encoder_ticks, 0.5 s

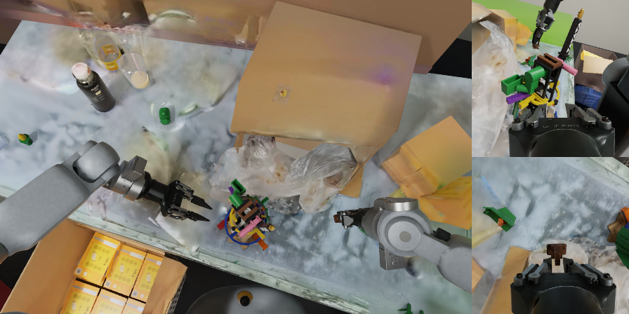R joints -144 -8 92 137 -41 33 -58, 335 -253 187, 30 11 -95, -10 99 9, 19. L joints -25 -26 89 -96 -63 0 65, 342 102 224, -29 -81 -51, -95 20 23, 32. Camera 151 36 1158, 34 -1 -94, -4 -100 0
413,1955,3095,3604,1578,2422,1393,19,1762,1756,3056,952,1326,2046,2792,32

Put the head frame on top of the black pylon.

440,1822,3128,3592,1647,2420,1367,0,1762,1756,3056,952,1326,2046,2792,31
